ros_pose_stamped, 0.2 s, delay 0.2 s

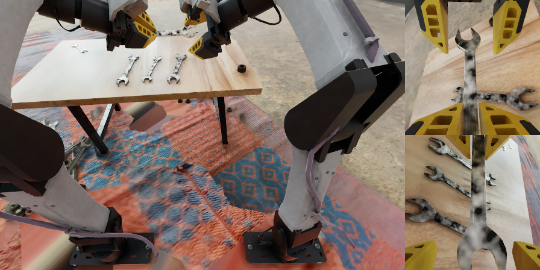R 378 19 389, 27 81 -53, 78 14 61, 62. L 355 110 406, 44 -79 -43, -81 -13 -57, 12. Camera -88 -3 554, 66 -1 -75, -1 -100 1
right_pose: {position: {x: 0.3781, y: 0.0191, z: 0.3890}, orientation: {x: -0.452, y: -0.748, z: -0.474, w: 0.109}}
right_gripper: {position: 0.0620}
left_pose: {position: {x: 0.3546, y: 0.1099, z: 0.4055}, orientation: {x: 0.540, y: -0.651, z: 0.524, w: 0.100}}
left_gripper: {position: 0.0116}

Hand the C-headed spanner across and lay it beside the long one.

right_pose: {position: {x: 0.3738, y: 0.0304, z: 0.3890}, orientation: {x: -0.455, y: -0.739, z: -0.477, w: 0.141}}
right_gripper: {position: 0.0621}
left_pose: {position: {x: 0.3578, y: 0.1120, z: 0.3960}, orientation: {x: 0.552, y: -0.650, z: 0.513, w: 0.105}}
left_gripper: {position: 0.0000}
